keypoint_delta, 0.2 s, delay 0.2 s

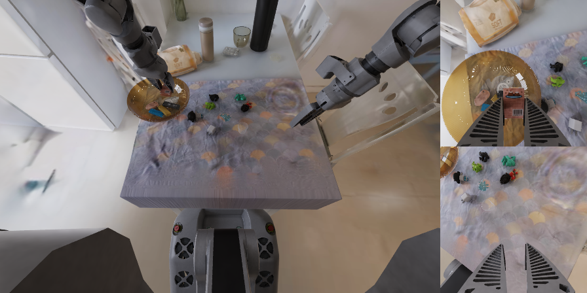R 277 492 386, -35 94 3, 86 31 40, 43. L -211 492 556, 7 95 31, 98 0 -20, 41. Base. Head 0 60. Camera 633, 0 86 51, 100 0 0

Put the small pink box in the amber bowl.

R500500500496499498504502502 L443558557485499514495499497 B500500500
